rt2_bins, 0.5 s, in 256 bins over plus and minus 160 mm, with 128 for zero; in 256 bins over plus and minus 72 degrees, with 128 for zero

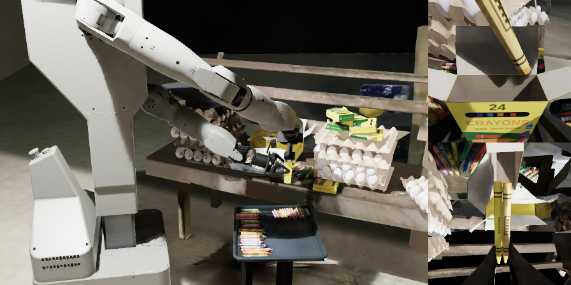R 727 55 180, 28 76 -59, -94 33 -2, 14. L 718 51 57, 93 -27 -26, -28 -96 0, 71. Base. Camera 91 -1737 856, 16 93 -34, 99 -17 0

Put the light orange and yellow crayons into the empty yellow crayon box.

0 124 128 123 128 128 128 255 128 128 128 128 128 128 69 128 128 128
